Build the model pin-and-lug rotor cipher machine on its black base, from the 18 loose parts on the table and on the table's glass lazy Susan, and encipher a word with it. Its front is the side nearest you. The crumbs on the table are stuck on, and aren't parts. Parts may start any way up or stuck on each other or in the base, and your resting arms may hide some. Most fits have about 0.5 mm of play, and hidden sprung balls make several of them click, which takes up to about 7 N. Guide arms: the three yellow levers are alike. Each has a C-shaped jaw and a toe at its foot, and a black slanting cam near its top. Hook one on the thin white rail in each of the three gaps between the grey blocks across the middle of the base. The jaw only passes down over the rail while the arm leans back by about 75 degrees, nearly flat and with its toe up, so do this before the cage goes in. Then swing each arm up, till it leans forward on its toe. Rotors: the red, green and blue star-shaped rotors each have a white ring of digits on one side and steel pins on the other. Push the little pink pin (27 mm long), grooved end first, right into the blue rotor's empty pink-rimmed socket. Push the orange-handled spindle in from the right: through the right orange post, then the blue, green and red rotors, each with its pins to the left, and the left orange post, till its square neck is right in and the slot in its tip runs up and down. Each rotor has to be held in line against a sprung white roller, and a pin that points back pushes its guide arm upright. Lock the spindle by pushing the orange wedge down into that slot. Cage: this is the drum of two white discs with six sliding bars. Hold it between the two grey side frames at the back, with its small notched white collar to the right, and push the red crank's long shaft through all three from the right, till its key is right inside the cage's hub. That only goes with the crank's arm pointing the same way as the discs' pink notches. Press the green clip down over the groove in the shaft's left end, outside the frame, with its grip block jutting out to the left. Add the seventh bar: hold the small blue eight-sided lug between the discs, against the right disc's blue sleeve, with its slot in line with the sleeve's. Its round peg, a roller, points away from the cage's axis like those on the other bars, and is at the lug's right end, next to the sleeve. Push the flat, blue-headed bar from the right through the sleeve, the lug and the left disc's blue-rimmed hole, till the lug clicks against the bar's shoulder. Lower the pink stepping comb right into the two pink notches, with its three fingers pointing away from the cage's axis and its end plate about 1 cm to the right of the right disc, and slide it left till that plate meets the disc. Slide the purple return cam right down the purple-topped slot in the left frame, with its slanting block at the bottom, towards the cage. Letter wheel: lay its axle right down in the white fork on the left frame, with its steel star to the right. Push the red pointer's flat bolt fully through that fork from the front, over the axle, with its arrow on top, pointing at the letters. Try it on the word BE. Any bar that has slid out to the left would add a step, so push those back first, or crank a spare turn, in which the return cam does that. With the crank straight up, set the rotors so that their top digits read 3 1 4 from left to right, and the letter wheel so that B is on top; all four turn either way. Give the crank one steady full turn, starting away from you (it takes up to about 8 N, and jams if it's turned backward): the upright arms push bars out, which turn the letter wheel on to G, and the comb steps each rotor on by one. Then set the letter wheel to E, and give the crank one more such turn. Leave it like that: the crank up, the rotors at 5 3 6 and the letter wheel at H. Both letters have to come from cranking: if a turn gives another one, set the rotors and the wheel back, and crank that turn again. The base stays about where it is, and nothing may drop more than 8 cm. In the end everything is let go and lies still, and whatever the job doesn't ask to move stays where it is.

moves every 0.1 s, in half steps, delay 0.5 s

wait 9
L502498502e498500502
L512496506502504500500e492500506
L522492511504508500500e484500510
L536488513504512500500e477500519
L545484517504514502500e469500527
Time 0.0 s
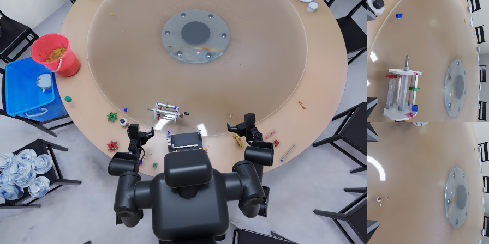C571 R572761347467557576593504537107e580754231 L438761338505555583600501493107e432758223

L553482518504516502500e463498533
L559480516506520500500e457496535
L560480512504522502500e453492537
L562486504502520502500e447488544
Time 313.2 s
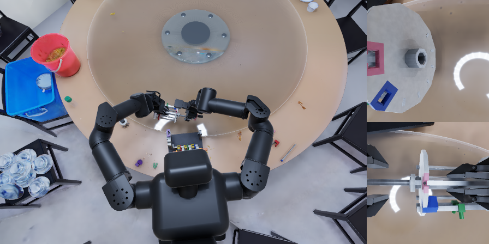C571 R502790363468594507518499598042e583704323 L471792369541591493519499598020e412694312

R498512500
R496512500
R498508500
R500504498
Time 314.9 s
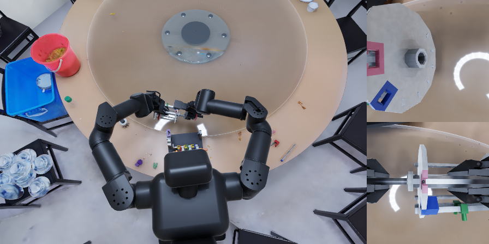C571 R501794364468594508519498598011e581706323 L471792369541591493519499598020e412694312

R510500498
R522502495
R536504493
R546504491
R552504488
R556504488
R556504490
R556504490
R556504490
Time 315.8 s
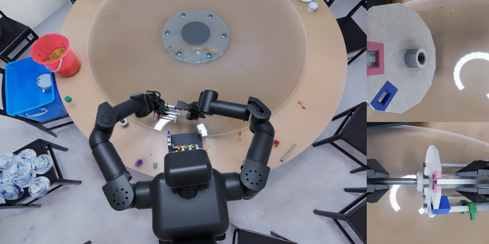C571 R506794363468594508519498598011e586706322 L471792369541591493519499598020e412694312

R556504490
R552504490
R544502493
R536502493
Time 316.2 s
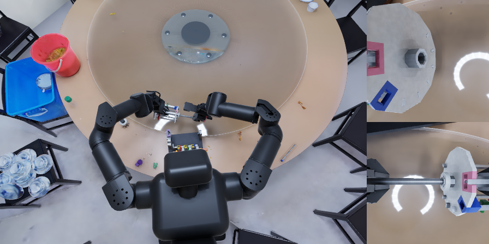C571 R517795361468594508519498598011e595704318 L471792369541591493519500598020e412694312

R520500497
R516500498
R518500497
R518502497
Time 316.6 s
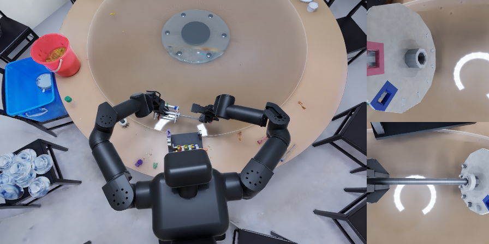C571 R527796359468594508519498598011e602703313 L471792369541591493519500598020e412694312

R514500502
R514498504
R514496506
R512496506
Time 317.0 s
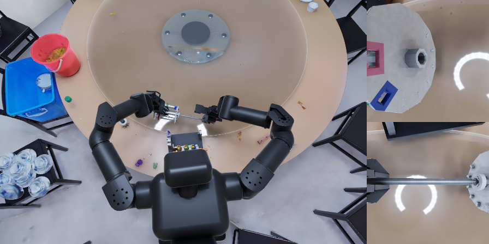C571 R532796358468594508519498598011e605702311 L471792369541591493519500598020e412694312

R512498506
R510498506
R506496506
R502496506
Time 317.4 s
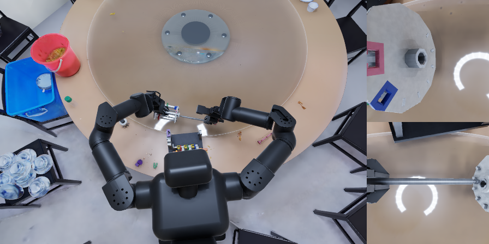C571 R534797356468594507519499598011e607701309 L471792369541591493519500598020e412694312

R502496506
R504496506
R504496508
R502498506
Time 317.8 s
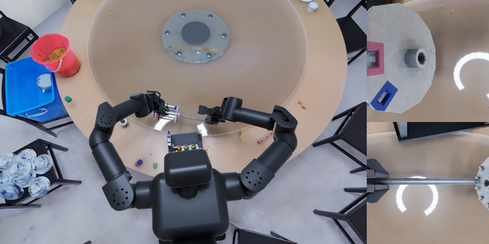C571 R536797356468594507519499598011e608701309 L471792369541591493519500598020e412694312

hold
hold
hold
R516496496500498498490
R532490487500494498490
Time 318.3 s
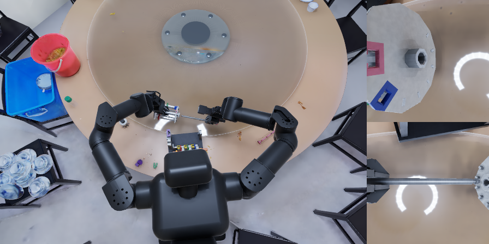C571 R536797357468594508519499598011e609701308 L471792369541591493519499598020e412694312

R547484479500492498490
R559482472498490498490
R543488481498494498490
R541488481500494498490
R551482472500490498490
R561482470498490496490
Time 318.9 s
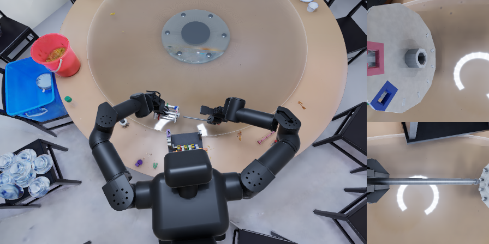C571 R541795355469595507516498599011e612699306 L471792369541591493519499598020e412694312

R557480470498490496490
R557478468498490498490
R555482470498490498490
R532490483
